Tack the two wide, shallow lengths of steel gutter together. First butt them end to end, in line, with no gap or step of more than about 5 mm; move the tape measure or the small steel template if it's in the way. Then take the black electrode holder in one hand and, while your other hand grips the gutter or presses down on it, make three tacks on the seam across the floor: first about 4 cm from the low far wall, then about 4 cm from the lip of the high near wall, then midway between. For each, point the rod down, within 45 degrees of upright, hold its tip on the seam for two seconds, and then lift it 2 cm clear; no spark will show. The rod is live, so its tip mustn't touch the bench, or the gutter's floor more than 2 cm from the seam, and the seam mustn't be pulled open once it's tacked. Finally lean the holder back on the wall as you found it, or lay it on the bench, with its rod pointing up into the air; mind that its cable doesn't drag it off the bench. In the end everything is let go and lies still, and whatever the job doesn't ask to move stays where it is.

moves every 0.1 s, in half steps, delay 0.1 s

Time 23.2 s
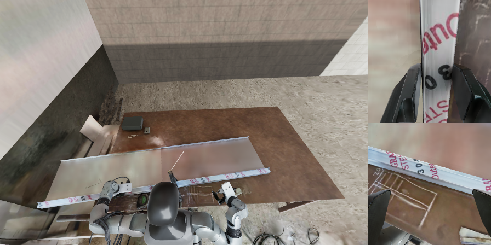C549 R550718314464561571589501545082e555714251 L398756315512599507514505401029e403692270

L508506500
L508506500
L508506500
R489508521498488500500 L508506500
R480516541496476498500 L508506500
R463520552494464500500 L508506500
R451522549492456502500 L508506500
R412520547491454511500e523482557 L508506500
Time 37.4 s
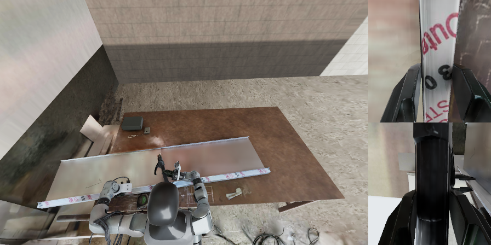C549 R462729340402481510480598497028e525719303 L398756315511599507514506401030e403692270

L506504498
L506504498
L506504498
L506504498
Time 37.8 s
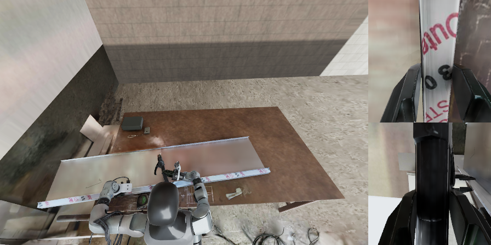C549 R462729340402481510480598497028e525719303 L398756315511599507514506401030e403692270

L506504498
L506504498
L506504498
L506504498
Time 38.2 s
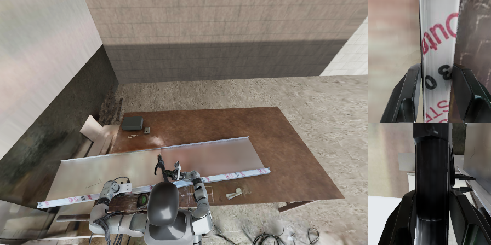C549 R462729340402481510480598497028e525719303 L398756315511599507514506401030e403692270

L506504498
L506504498
R502488494502500502490 L506504498
R501474490 L506504498
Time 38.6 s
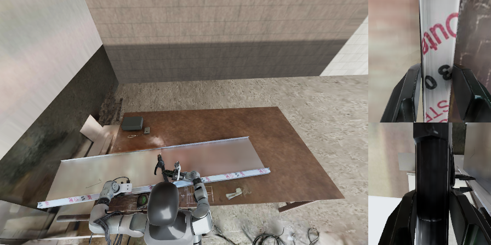C549 R462729340402481510481598497028e525719303 L398756315511599507514506401030e403692270

R505458484504498506490 L506504498
R507446480507496510490 L506504498
R516448471515492515490 L506504498
R522448465519490519490 L506504498
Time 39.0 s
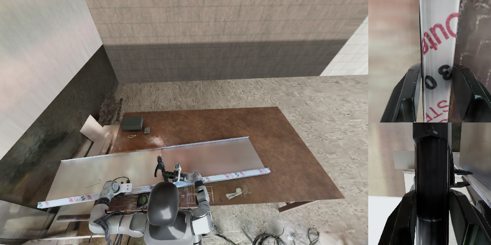C549 R463728336402485508484599496028e528722299 L398756315511599507514506401030e403692270

R533468452523484519490 L506504498
R537484440525478517490 L506504498
R552492419523474517490 L506504498
R561490404521472521490 L506504498
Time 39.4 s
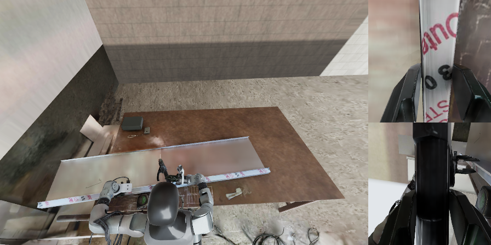C549 R470726328402479498479598505028e534723296 L398756315511599507514506401030e403692270

R568480394507476526490 L506504498
R566472394498480530490 L506504498
R565458400480488531490 L506504498
R563450408468492532490 L506504498
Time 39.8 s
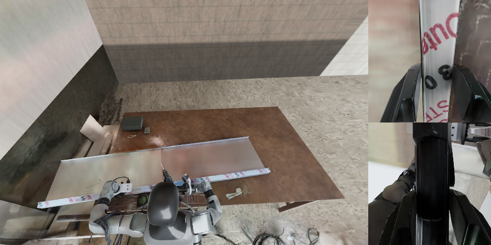C549 R482727310405472487471596502028e544724285 L398756315511599507514506401030e403692270

R552448429465494528490 L506504498
R541454450469496524490 L506504498
R528462470477498519490 L506504498
R521470481481498515490 L506504498
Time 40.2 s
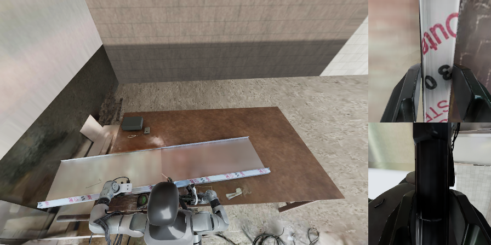C549 R490723299409460491462591483028e550723274 L398756315511599507514506401030e403692270

R512478491491500513490e516488495 L506504498
R508482496495500510490e512488499 L506504498
R504486498497502510490 L506504498
R504482498497502512490 L506504498
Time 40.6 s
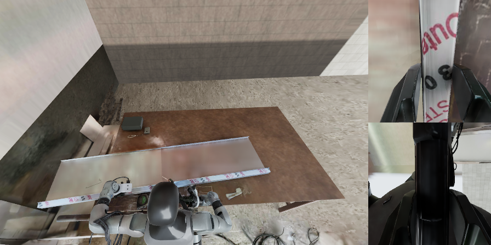C549 R492722297409459492462590478028e552721273 L398756315511599507514506401030e403692270

R504482500499502510490 L506504498
R504484498499502510490 L506504498
R504488500498500508490 L506504498
R502494500 L506504498
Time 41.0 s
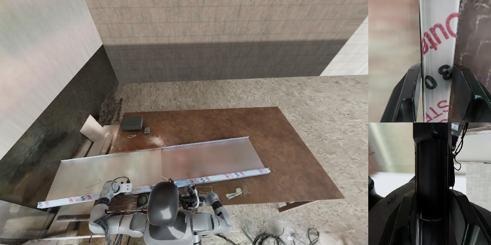C549 R492720297411456493458588477028e552721272 L398756315511599507514506401030e403692270

L506504498
L506504498
L506504498
R500512498496500496490 L506504498
R500522496492500492490 L506504498
R500530496489500491490 L506504498
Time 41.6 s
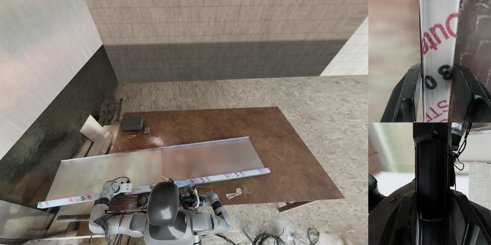C549 R492720297411455494457587476028e552721272 L398756315511599507514506401030e403692270

R500532496489498491490 L506504498
R500528494494498494490 L506504498
R500522494 L506504498
R500514496e506494506 L506504498
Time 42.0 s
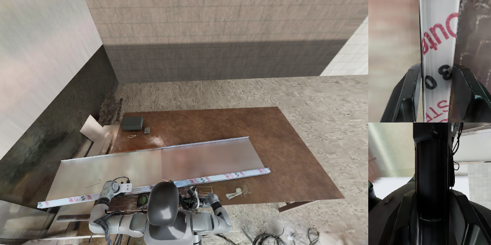C549 R492724296410457495460587472028e552721272 L398756315511599507514506401030e403692270

R500510498e508492506 L506504498
R500506500 L506504498
L506504498
R502504502 L506504498
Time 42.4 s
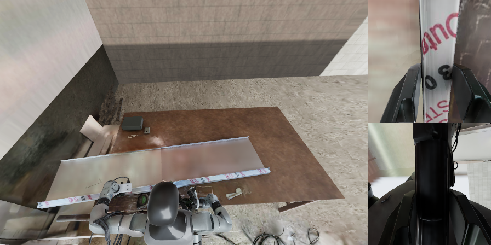C549 R492725295410457495460587471028e552721273 L398756315511599507514506401030e403692270

R502504502 L506504498
L506504498
L506504498
L506504498
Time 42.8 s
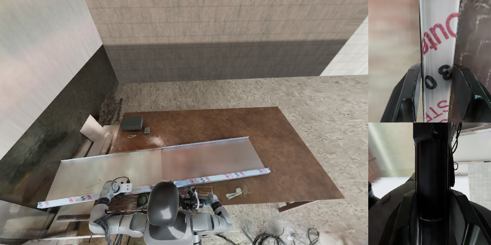C549 R492725296410457495460587472028e552721273 L398756315511599507514506401030e403692270

R500506498 L506504498
R500508498 L506504498
R500508498 L506504498
R498506498 L506504498
R498506498 L506504498
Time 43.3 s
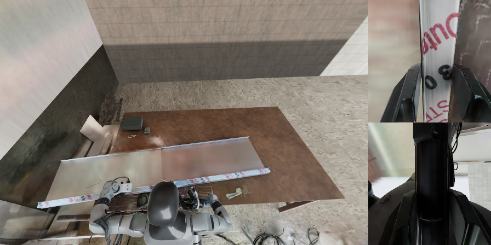C549 R493726296410457495460587472028e552721273 L398756315511599507514506401030e403692270

R498506498 L506504498
R498506496 L506504498
R498504496 L506504498
R500504496 L506504498
R500504496 L506504498
R500502498 L506504498
L506504498
L506504498
L506504498
